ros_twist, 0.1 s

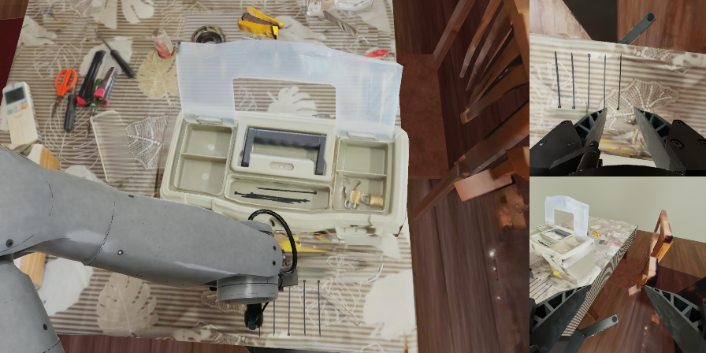R 256 -395 266, 77 31 -56, 39 -92 3, 78. L 243 80 37, -1 1 -100, -9 100 1, 41. Camera 161 10 859, 33 7 -94, 2 -100 -6

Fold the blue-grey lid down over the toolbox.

right_twist: {linear: {x: 0.000, y: 0.000, z: 0.000}, angular: {x: 0.00, y: 0.00, z: 0.00}}
right_gripper: {position: 0.078}
left_twist: {linear: {x: 0.018, y: -0.008, z: 0.186}, angular: {x: 0.01, y: 0.01, z: 0.75}}
left_gripper: {position: 0.041}
